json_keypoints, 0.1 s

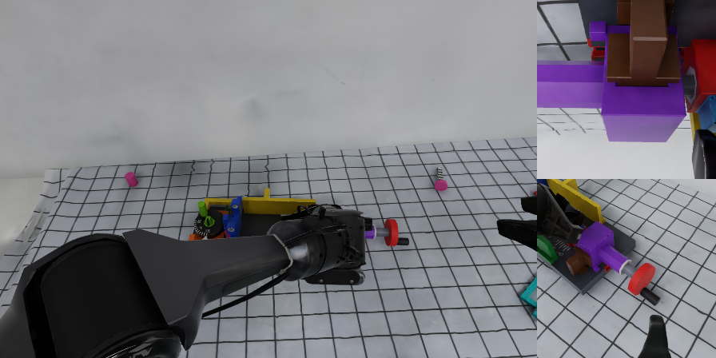R 287 -283 216, 65 48 -59, 59 -81 -1, 54. L 388 -42 87, 69 -4 -73, 6 100 1, 7. Camera 24 39 577, 69 2 -72, -1 -100 -4
{"right": {"points": [208.7, -340.2, 287.1, 264.7, -252.6, 216.7, 308.3, -312.4, 215.9]}, "left": {"points": [305.3, -37.0, 174.5, 388.5, -28.2, 87.4, 386.7, -54.9, 87.1]}}

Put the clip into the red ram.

{"right": {"points": [216.8, -366.3, 276.0, 268.1, -289.7, 192.1, 307.2, -345.0, 192.8]}, "left": {"points": [309.0, -24.4, 207.5, 390.8, -8.9, 119.3, 390.5, -43.9, 119.8]}}
